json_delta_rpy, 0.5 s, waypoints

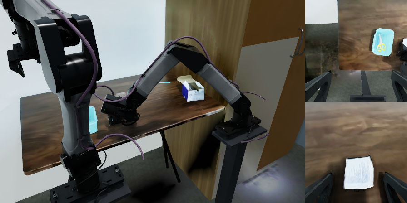R 335 77 16, 81 -12 -57, -14 -99 0, 74. L 272 352 308, 44 0 -90, -1 -100 0, 89. Camera -462 357 549, 76 -43 -48, -49 -87 0

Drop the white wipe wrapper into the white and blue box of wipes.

{"right": {"position": {"x": -3.3, "y": 0.2, "z": -12.5}, "rotation": {"roll": -1.0, "pitch": 1.0, "yaw": 1.1}, "grip": 0.65}, "left": {"position": {"x": 0.0, "y": 0.0, "z": 0.1}}}
